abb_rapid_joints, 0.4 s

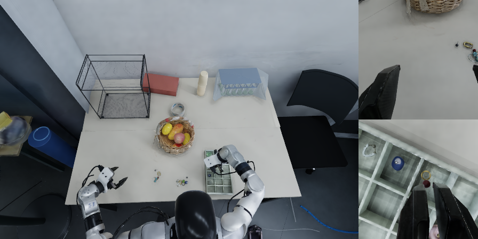R joints -72 -57 68 25 17 -3 77, 288 -141 41, -16 35 -92, 94 34 -3, 6. L joints 12 75 30 13 -48 12 -71, 249 303 144, 61 -61 -50, -70 -71 1, 63. Camera 23 56 1056, 48 -3 -88, -4 -100 1
T_ROB_R: MoveAbsJ [-72.2,-57.1,68.1,24.8,17.5,-2.9,76.5], vmax, fine, tool0;
T_ROB_R: g_MoveTo 6.4;
T_ROB_L: MoveAbsJ [12.4,75.3,29.7,13.4,-48.4,11.6,-70.7], vmax, fine, tool0;
T_ROB_L: g_MoveTo 63.1;

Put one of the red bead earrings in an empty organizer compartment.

T_ROB_R: MoveAbsJ [-73.1,-56.3,72.3,27.3,18.9,-5.6,72.8], vmax, fine, tool0;
T_ROB_R: g_MoveTo 0.0;
T_ROB_L: g_MoveTo 63.9;
